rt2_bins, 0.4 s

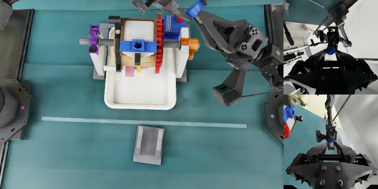R 107 -103 375, 37 86 36, -53 -12 84, 31. L 121 -85 386, -53 -71 -46, 66 -69 30, 33. Camera -176 0 785, 30 2 -95, 3 -100 -1

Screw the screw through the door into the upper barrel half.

0 124 119 124 128 130 129 134 128 128 128 128 127 128 173
